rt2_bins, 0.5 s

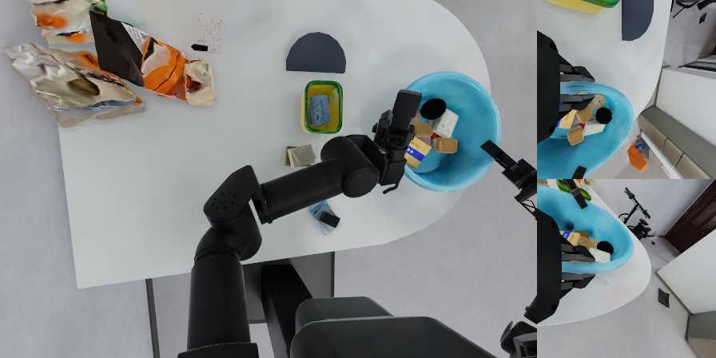R 352 -484 108, 71 27 -65, -21 -79 -57, 23. L 427 -205 110, 56 -45 -70, -24 -89 38, 25. Camera 290 216 837, -3 -13 -99, 1 -99 13

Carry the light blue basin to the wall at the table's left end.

0 128 128 154 128 129 128 255 127 128 154 127 128 128 255
